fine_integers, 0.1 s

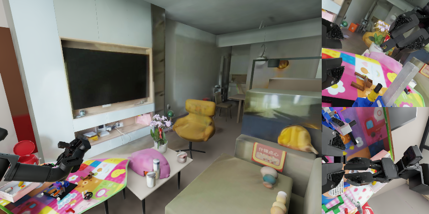R 409 9 266, -40 62 -67, 49 77 41, 12. L 400 107 184, 87 -47 -16, -39 -42 -82, 17. Camera -243 -1218 1021, 89 39 -24, 41 -91 0
40901,891,26583,-4924,-23970,-7695,1175,39986,10740,18374,-16152,14724,-18014,1716

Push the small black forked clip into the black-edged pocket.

41184,-251,25862,-3488,-25121,-6546,0,42004,9023,16599,-15459,16670,-17651,1770
